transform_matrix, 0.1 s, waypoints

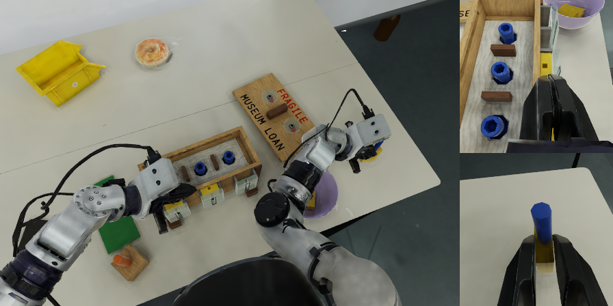R 250 -398 66, -15 -83 -53, -99 17 2, 14. L 270 20 150, 5 -82 -57, -100 -6 0, 0. Camera 82 8 688, 40 -14 -91, -34 -94 0
right matrix: -0.071 -0.986 -0.151 0.250 -0.530 0.165 -0.831 -0.398 0.845 0.021 -0.535 0.066; gripper: 0.014
left matrix: 0.031 -0.998 0.046 0.270 -0.569 -0.056 -0.821 0.020 0.822 0.000 -0.569 0.150; gripper: 0.000

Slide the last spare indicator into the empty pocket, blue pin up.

right matrix: -0.070 -0.987 -0.146 0.255 -0.508 0.161 -0.846 -0.399 0.859 0.015 -0.512 0.074; gripper: 0.000
left matrix: 0.032 -0.999 0.042 0.270 -0.573 -0.053 -0.818 0.020 0.819 0.002 -0.574 0.150
